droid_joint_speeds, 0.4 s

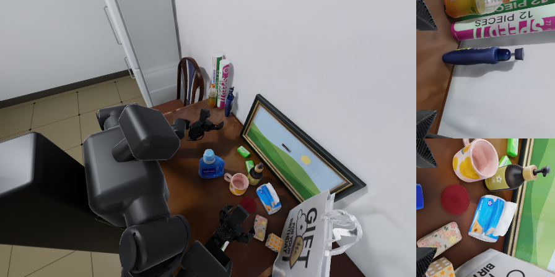R joints 43 -24 -24 -163 -42 68 -8, 307 -250 150, 70 16 -69, 25 -97 3, 108. L joints 6 36 -16 -115 44 14 50, 520 343 142, 89 36 -30, 37 -93 0, 108. Camera 89 -313 949, 29 53 -80, 88 -47 0

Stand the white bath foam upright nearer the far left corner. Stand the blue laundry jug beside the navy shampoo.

[-0.35, -0.06, -0.17, 0.04, -0.60, 0.60, -0.30, 0.00, 0.39, 0.17, -0.01, -0.34, -0.11, -0.15, -0.01, 0.00]
